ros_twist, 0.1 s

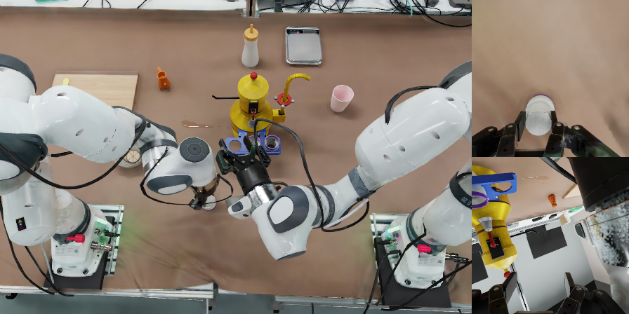R 188 43 293, 90 40 -14, -34 88 32, 69. L 101 127 55, 0 0 -100, 86 -50 0, 37. Camera -285 17 1158, 44 2 -90, 3 -100 -1

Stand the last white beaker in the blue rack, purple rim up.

right_twist: {linear: {x: -0.001, y: 0.003, z: 0.000}, angular: {x: 0.00, y: 0.00, z: 0.00}}
right_gripper: {position: 0.069}
left_twist: {linear: {x: 0.025, y: 0.087, z: 0.080}, angular: {x: 0.00, y: 0.00, z: 0.00}}
left_gripper: {position: 0.000}
